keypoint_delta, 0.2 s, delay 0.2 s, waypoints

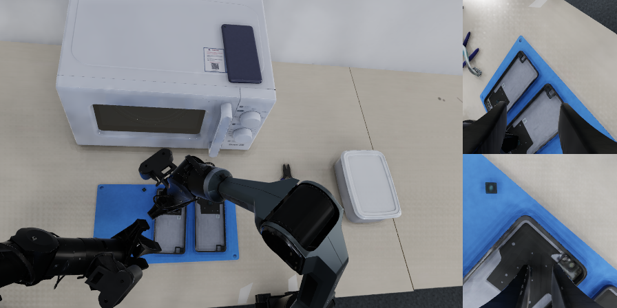R 40 844 281, -6 99 13, 73 -4 69, 16. L -9 738 126, 73 67 14, -49 66 -57, 41. Camera 867, 19 88 43, 98 -21 0

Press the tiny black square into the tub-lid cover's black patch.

R504500496505499503498499497 L500500500498503497503497501
